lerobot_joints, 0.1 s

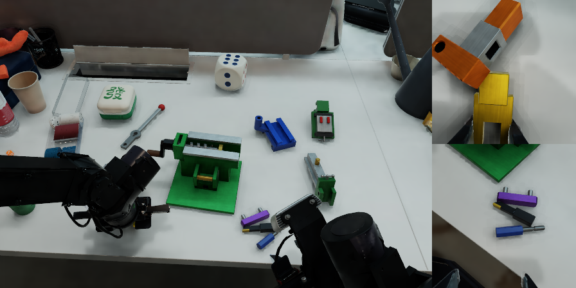R joints 42 49 25 -19 5 3, 215 -137 97, 57 41 -71, 59 -81 0, 51. L joints -33 96 52 -30 -16 -40, 301 163 13, 34 8 -94, 16 -99 -3, 28. Camera -32 -36 616, 68 5 -73, 7 -100 0
{"right_j1.pos": 41.7, "right_j2.pos": 49.5, "right_j3.pos": 25.2, "right_j4.pos": -19.4, "right_j5.pos": 4.7, "right_j6.pos": 2.8, "right_grip.pos": 57, "left_j1.pos": -33.0, "left_j2.pos": 95.6, "left_j3.pos": 52.1, "left_j4.pos": -30.0, "left_j5.pos": -16.3, "left_j6.pos": -39.7, "left_grip.pos": 32}

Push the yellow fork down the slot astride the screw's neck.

{"right_j1.pos": 41.7, "right_j2.pos": 49.5, "right_j3.pos": 25.2, "right_j4.pos": -19.4, "right_j5.pos": 4.7, "right_j6.pos": 2.8, "right_grip.pos": 55, "left_j1.pos": -33.0, "left_j2.pos": 95.5, "left_j3.pos": 52.0, "left_j4.pos": -29.9, "left_j5.pos": -16.2, "left_j6.pos": -39.6, "left_grip.pos": 0}
